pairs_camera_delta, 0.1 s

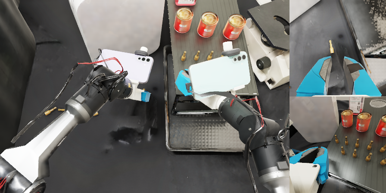R 113 -63 745, -35 -46 82, 94 -19 29, 6. L -11 -5 862, 25 7 97, 93 25 -26, 25. Camera 886, 2 -40 -92

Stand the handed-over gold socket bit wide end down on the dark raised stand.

R: position x=+10 y=-19 z=+10 rotation rx=+1.8 ry=+5.3 rz=+1.3 grip=-6 | L: position x=-5 y=+2 z=+22 rotation rx=-4.0 ry=-3.4 rz=-2.9 grip=+1
